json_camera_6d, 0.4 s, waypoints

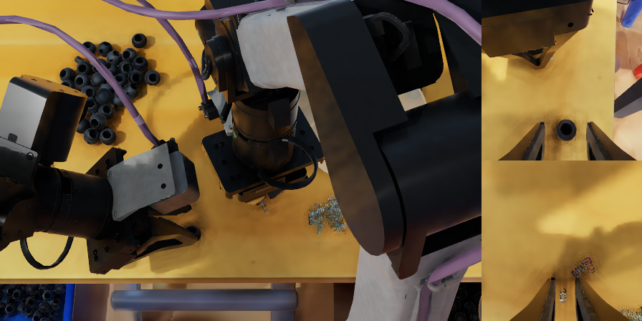R 21 32 838, 0 50 86, 92 -35 20, 14. L -59 61 795, 77 19 61, 19 84 -50, 30. Camera 755, 0 -50 -87
{"right": {"position": [0.021, 0.032, 0.838], "rotation": [-0.401, -0.791, 0.463, 0.916, -0.348, 0.200], "gripper": 0.014}, "left": {"position": [-0.059, 0.061, 0.795], "rotation": [0.613, -0.504, -0.608, 0.193, 0.842, -0.504], "gripper": 0.030}}

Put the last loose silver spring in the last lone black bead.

{"right": {"position": [0.022, 0.036, 0.838], "rotation": [-0.402, -0.784, 0.473, 0.916, -0.346, 0.204], "gripper": 0.014}, "left": {"position": [-0.059, 0.061, 0.795], "rotation": [0.613, -0.504, -0.608, 0.193, 0.842, -0.504], "gripper": 0.030}}
